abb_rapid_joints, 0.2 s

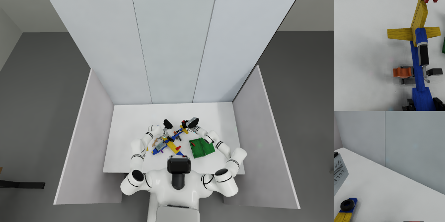R joints 31 93 -128 -77 41 24 9, 494 -74 184, 61 46 -64, 61 -79 1, 16. L joints -61 -113 125 27 98 50 219, 395 27 54, 6 -39 -92, -80 -58 19, 38. Camera -90 41 1522, 46 2 -89, 0 -100 -2
T_ROB_R: MoveAbsJ [31.4,92.6,-127.7,-77.3,40.9,23.8,9.2], vmax, fine, tool0;
T_ROB_R: g_MoveTo 15.5;
T_ROB_L: MoveAbsJ [-61.0,-113.2,124.7,26.6,97.8,49.5,218.7], vmax, fine, tool0;
T_ROB_L: g_MoveTo 38.4;

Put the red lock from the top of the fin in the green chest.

T_ROB_R: MoveAbsJ [31.5,91.3,-126.4,-80.1,40.4,26.3,10.3], vmax, fine, tool0;
T_ROB_R: g_MoveTo 0.0;
T_ROB_L: g_MoveTo 0.0;
